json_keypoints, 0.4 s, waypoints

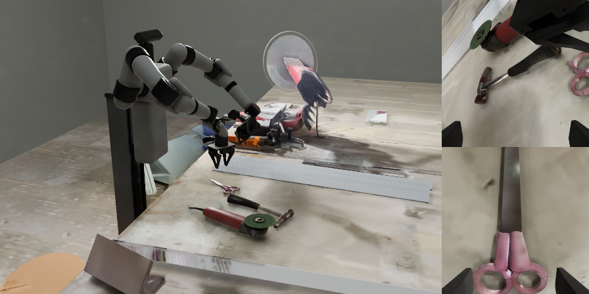R 311 6 98, -1 0 -100, 53 85 0, 47. L 374 140 186, 11 -96 -24, -68 11 -72, 61. Camera 891 -1666 824, -31 89 -34, 94 33 0
{"right": {"points": [311.5, 5.7, 218.3, 292.9, -22.9, 98.4, 328.3, 34.4, 98.2]}, "left": {"points": [361.1, 255.7, 215.5, 346.5, 144.3, 157.1, 401.5, 135.7, 215.7]}}

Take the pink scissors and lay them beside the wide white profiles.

{"right": {"points": [311.3, 5.5, 218.2, 292.5, -23.4, 98.3, 328.3, 34.6, 98.1]}, "left": {"points": [361.0, 257.1, 215.9, 346.1, 145.9, 156.8, 401.9, 137.1, 216.1]}}
